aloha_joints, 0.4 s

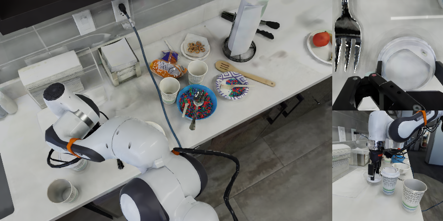R joints 8 50 38 -82 -35 122 29, 583 428 35, 1 -1 -100, -42 91 -1, 78. Camera 169 91 1052, 45 0 -89, -1 -100 0
[0.142, 0.876, 0.664, -1.433, -0.615, 2.128, 0.502, 0.88]

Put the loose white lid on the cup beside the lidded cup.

[0.123, 0.852, 0.680, -1.446, -0.592, 2.110, 0.495, 0.45]
